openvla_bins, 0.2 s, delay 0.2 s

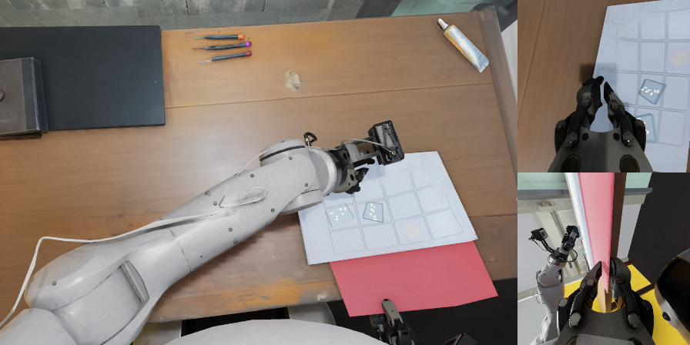R 242 253 771, -11 -82 56, -4 57 82, 11. L 202 -9 793, 63 -7 77, 30 94 -15, 0. Camera 788, 8 -19 -98

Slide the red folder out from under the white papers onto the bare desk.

128 132 128 128 128 128 0 128 128 128 128 128 128 0
